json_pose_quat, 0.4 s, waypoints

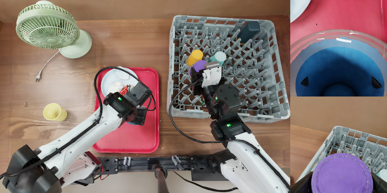R 342 -177 221, 96 11 -25, 15 -98 16, 57. L 198 77 96, 10 -9 -99, -25 -97 6, 62. Camera 65 30 783, 30 0 -96, -2 -100 -1
{"right": {"position": [0.342, -0.177, 0.221], "rotation": [0.015, 0.782, 0.111, 0.613], "gripper": 0.057}, "left": {"position": [0.198, 0.077, 0.096], "rotation": [0.038, 0.990, -0.124, 0.054], "gripper": 0.062}}

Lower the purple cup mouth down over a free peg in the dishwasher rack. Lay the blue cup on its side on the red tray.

{"right": {"position": [0.351, -0.206, 0.168], "rotation": [-0.040, 0.813, 0.052, 0.579], "gripper": 0.055}, "left": {"position": [0.202, 0.074, 0.089], "rotation": [0.038, 0.991, -0.115, 0.050], "gripper": 0.060}}
